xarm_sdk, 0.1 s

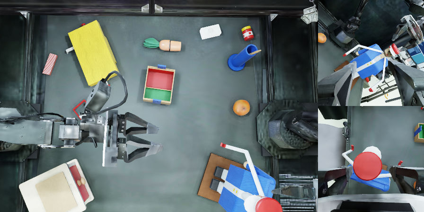R -165 -254 351, -1 51 -86, 100 -2 -3, 64. L -20 -8 325, -2 -99 -14, -58 -10 81, 54. Camera -7 3 835, 11 -4 -99, -1 -100 4
right.set_servo_cartesian([-165.4, -253.6, 351.3, -178.2, -30.5, 87.8])
right.set_gripper_position(842)
left.set_servo_cartesian([-19.6, -8.3, 325.4, 99.8, -34.8, -7.0])
left.set_gripper_position(702)

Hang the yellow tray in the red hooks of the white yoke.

right.set_servo_cartesian([-140.5, -256.3, 381.4, -174.3, -42.0, 95.6])
right.set_gripper_position(834)
left.set_servo_cartesian([37.5, 47.5, 318.5, 103.5, -23.9, 0.2])
left.set_gripper_position(687)
